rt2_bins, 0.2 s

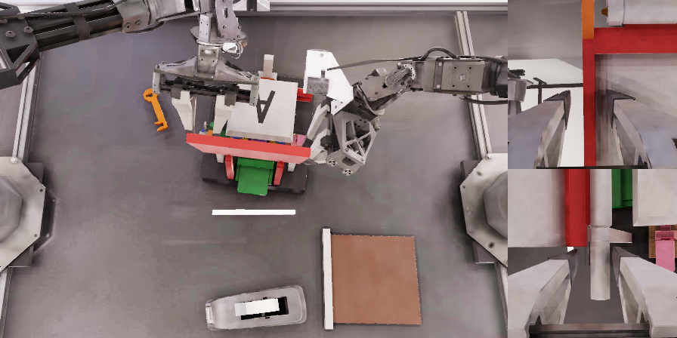R 80 -94 113, -25 57 -78, 92 -12 -38, 25. L 87 80 157, -75 11 -65, -14 -99 0, 25. Camera -161 14 798, 30 -2 -96, -1 -100 1

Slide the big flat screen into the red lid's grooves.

0 129 114 143 128 126 132 148 129 129 128 130 125 128 143
